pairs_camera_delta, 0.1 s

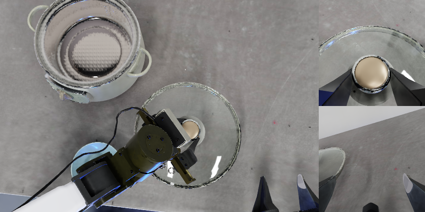R 252 156 642, -9 -89 45, 94 7 33, 88. L 59 54 649, 63 -28 73, 56 81 -18, 45. Camera 782, 0 -22 -98

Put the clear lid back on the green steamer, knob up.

R: position x=+0 y=+0 z=+0 | L: position x=-1 y=-18 z=-73 rotation rx=+0.9 ry=+1.5 rz=-0.7 grip=-45
